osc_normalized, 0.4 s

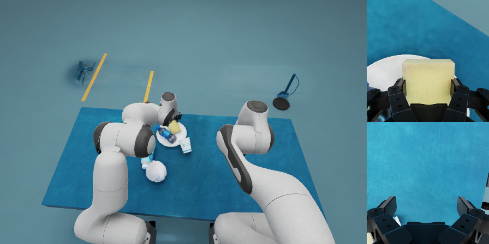R 330 -250 301, -1 1 -100, -100 1 1, 85. L 663 73 40, 15 0 -99, 43 -90 7, 55. Camera -84 -15 1134, 57 1 -82, 1 -100 -1

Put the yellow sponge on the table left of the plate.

[0.000, 0.000, 0.000, 0.000, 0.000, 0.000, -1.00, -0.001, 0.000, 0.321, 0.000, 0.000, 0.000, 0.01]
